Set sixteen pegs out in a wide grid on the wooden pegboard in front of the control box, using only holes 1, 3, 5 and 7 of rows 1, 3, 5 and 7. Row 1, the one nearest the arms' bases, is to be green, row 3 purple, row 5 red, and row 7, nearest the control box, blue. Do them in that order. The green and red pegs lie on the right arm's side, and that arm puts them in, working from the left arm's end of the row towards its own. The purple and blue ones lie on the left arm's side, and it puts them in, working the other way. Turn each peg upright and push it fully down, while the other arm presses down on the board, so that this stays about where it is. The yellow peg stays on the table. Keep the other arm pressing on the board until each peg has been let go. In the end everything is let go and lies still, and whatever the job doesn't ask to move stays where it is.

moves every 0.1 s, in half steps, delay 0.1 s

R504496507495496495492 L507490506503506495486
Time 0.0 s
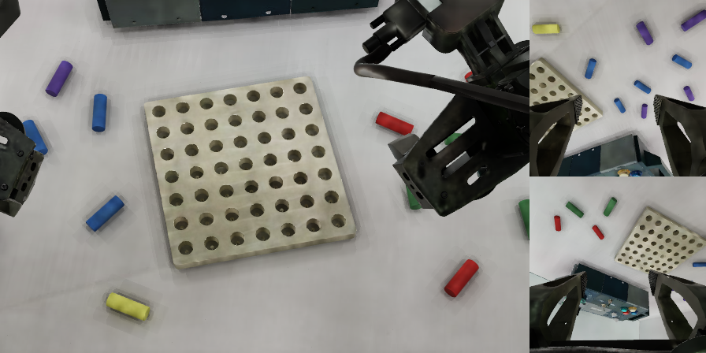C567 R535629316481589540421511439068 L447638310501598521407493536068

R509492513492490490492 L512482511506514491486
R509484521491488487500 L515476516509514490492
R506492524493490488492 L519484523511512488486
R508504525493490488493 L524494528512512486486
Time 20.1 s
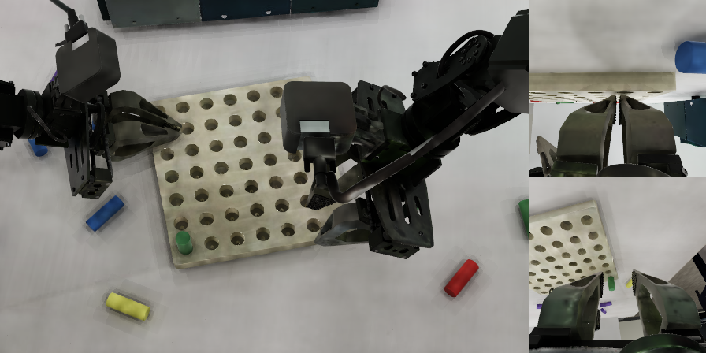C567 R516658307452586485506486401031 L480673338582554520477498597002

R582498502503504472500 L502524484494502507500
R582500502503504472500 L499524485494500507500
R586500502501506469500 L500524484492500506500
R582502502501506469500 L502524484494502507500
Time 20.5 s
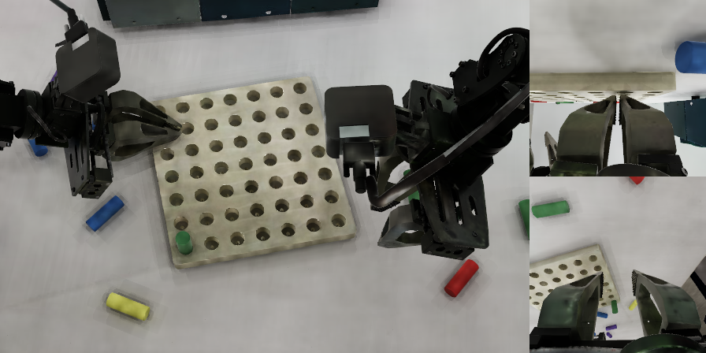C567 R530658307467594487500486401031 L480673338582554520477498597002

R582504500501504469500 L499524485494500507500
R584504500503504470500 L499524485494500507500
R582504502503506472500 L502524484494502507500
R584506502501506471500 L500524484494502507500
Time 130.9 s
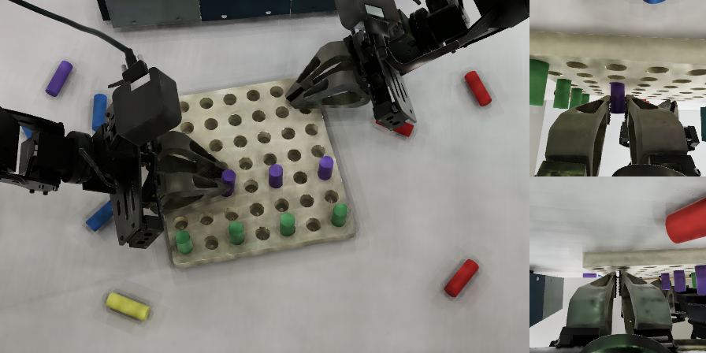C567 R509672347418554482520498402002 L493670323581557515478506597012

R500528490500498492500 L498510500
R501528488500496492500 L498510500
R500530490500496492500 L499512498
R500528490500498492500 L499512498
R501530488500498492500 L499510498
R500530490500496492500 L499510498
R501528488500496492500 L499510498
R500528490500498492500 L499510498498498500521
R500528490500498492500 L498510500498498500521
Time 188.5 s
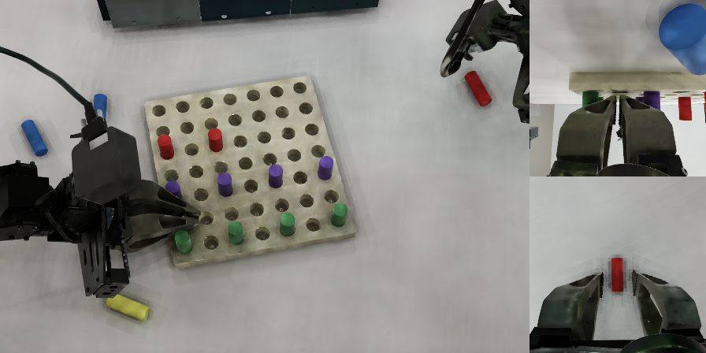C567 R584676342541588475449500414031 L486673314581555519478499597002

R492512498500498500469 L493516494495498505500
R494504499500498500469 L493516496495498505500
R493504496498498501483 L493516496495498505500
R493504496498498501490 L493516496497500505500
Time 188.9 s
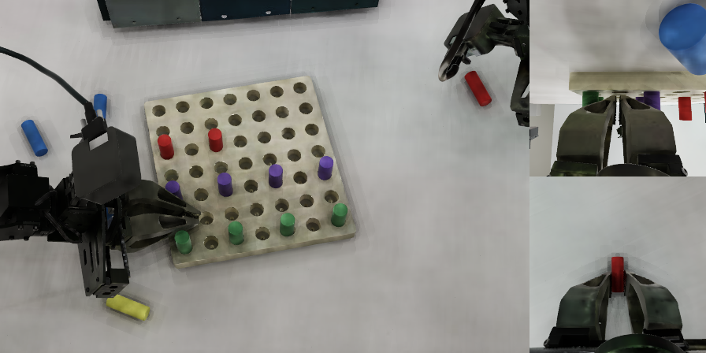C567 R585677342542588476450501414012 L486673314581555519478499597002

R493504494498498501490 L493516496497500505500
R493504494498498501490 L493516494495498505500
R489480495498496508490 L493516496495498505500
R484458496500494516490 L493516496495498505500
R466440496504490528490 L493516496497500505500
R449430498506488536490 L493516496497500505500
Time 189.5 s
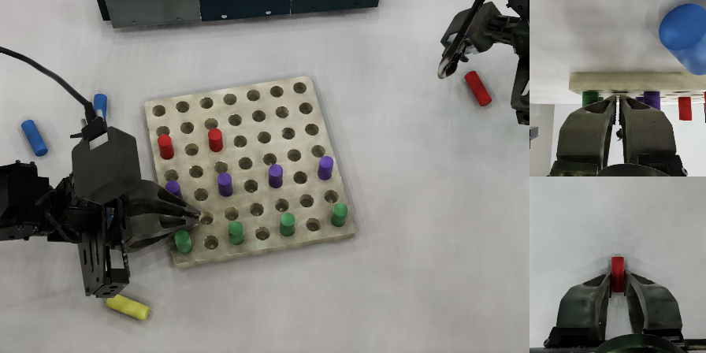C567 R582674342537590476452496412012 L486673314581555519478499597002

R435438495507486541490 L493516496495498505500
R428450491506488543490 L493516494495498505500
R452466494505492528490 L493516496497500505500
R448472493505492528490 L493516496495498505500
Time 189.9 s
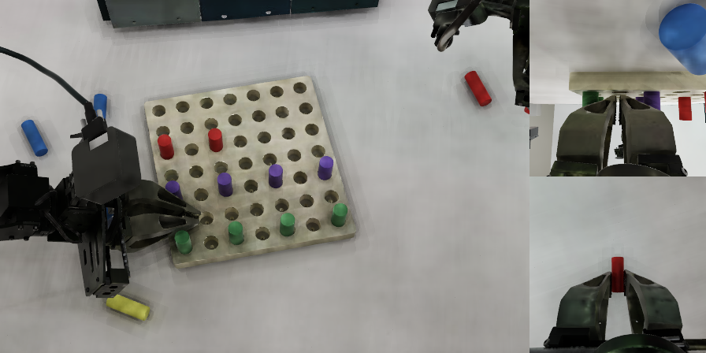C567 R571666341517597481462489408012 L486673314581555519478499597002

R434472492506488534490 L493516496495498505500
R448476495506492526490 L493516496497500505500
R442478494505492528490 L493516496497500505500
R428478491506488534490 L493516494495498505500
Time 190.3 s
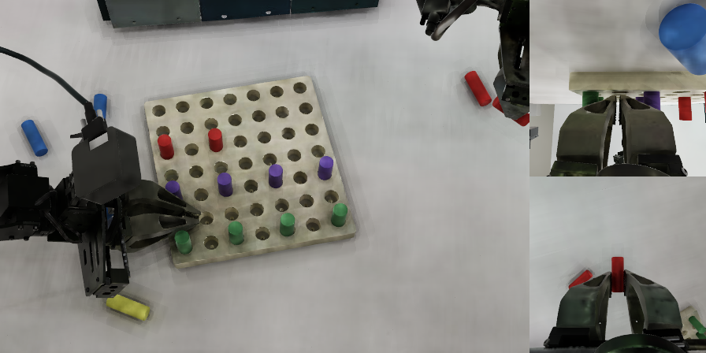C567 R562663340501599484469485406012 L486673314581555519478499597002

R444480493504490526490 L493516494495498505500
R438480493505490528490 L493516496495498505500
R428482491504488534490 L493516496495498505500
R442484494506490526490 L493516496497500505500
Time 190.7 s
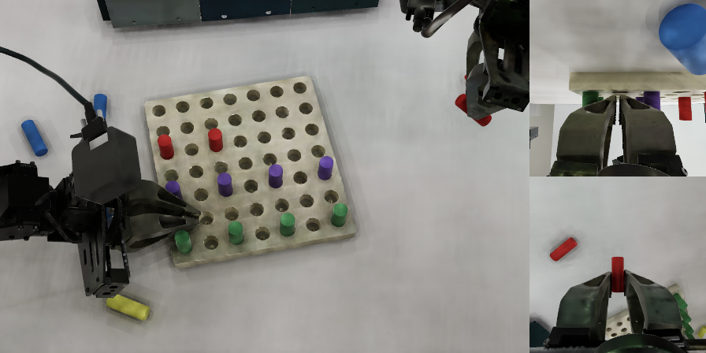C567 R551661339484598485478482404012 L486673314581555519478499597002

R438484493505490528490 L493516496497500505500
R426484490506488534490 L493516496495498505500
R443486490504492528490 L493516496495498505500
R438488491503492530490 L493516496497500505500
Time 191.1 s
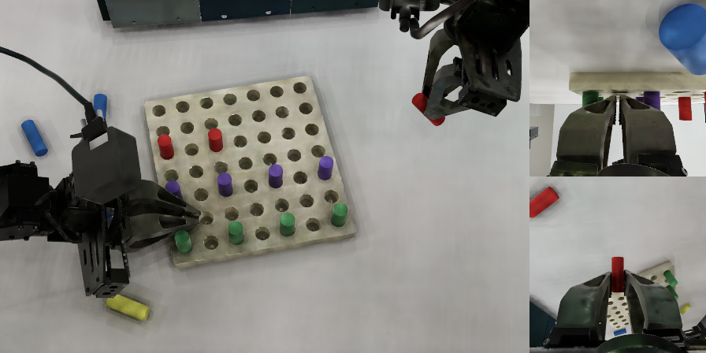C567 R540660339468594487488482402012 L486673314581555519478499597002

R428488491504488534490 L493516496497500505500
R443494488502492527490 L493516494495498505500
R438500485499492529490 L493516496495498505500
R428502484500488533490 L493516496495498505500
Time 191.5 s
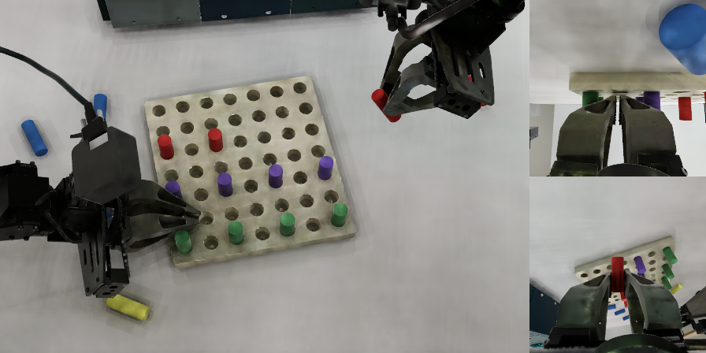C567 R530658338453587487497484401012 L486673314581555519478499597002

R442504486500490527490 L493516496497500505500
R438502485499490529490 L493516496497500505500
R427504486500488535490 L493516496495498505500
R443504490500492527490 L493516496495498505500
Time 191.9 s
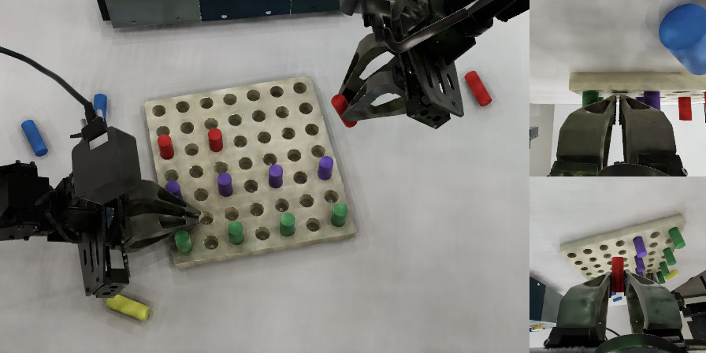C567 R519659337439578485507486401012 L486673314581555519478499597002

R442506492500492527490 L493516496497500505500
R441506496503492530490 L493516496497500505500
R451506498502492525490 L493516496495498505500
R459508500501494521490 L493516496495498505500
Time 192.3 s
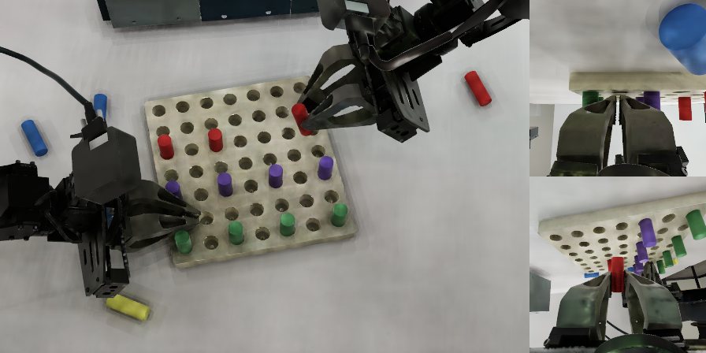C567 R510661336428567482514489402012 L486673314581555519478499597002

R467512500502494519490 L493516496497500505500
R473510500501494515490 L493516496497500505500
R481508502499496512490 L493516494495498505500
R485510503500498510490 L493516496495498505500
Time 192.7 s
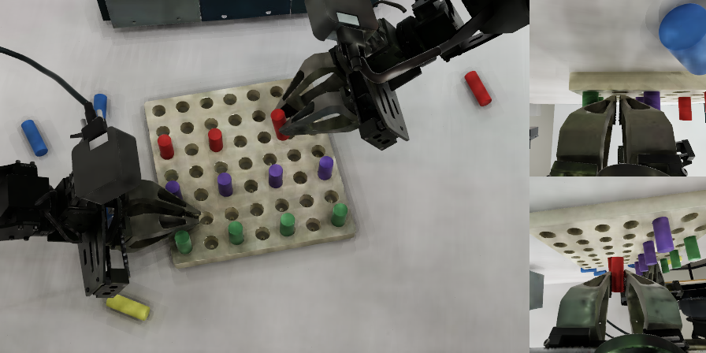C567 R505664336423561480518491402012 L486673314581555519478499597002

R489508502500498508490 L493516496495498505500
R491506502 L493516496497500505500
R491508502 L493516496497500505500
R491506502 L493516496495498505500
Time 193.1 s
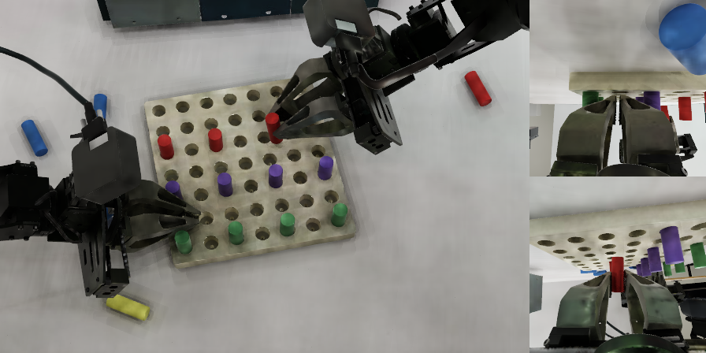C567 R504667336421558480519492402012 L486673314581555519478499597002

R494506501 L493516496495498505500
R494506501 L493516496497500505500
R496502501 L493516496497500505500
R496498499 L493516496495498505500
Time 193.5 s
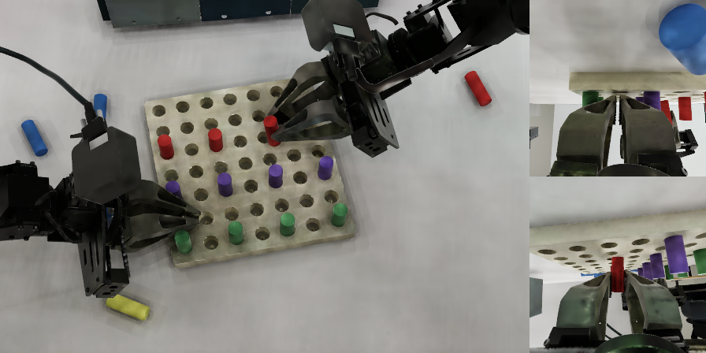C567 R504669337421558480519492402012 L486673314581555519478499597002

R496498499 L493516494495498505500
R496498499 L493516496495498505500
R496498499 L493516496497500505500
R497500497 L493516496497500505500
R497500497 L493516494495498505500
R497498497 L493516496495498505500
L493516496495498505500
